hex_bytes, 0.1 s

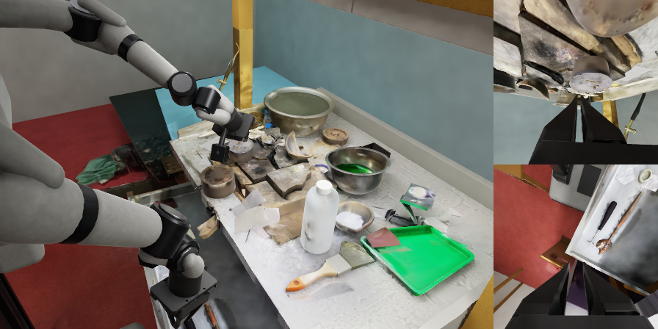R -123 624 398, -17 98 -10, 64 19 74, 22. L -5 521 883, 35 79 51, -87 7 49, 5. Camera 839, 0 57 82, 100 0 0

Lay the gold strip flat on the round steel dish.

800800800800800800C0981180281580F805820FD8
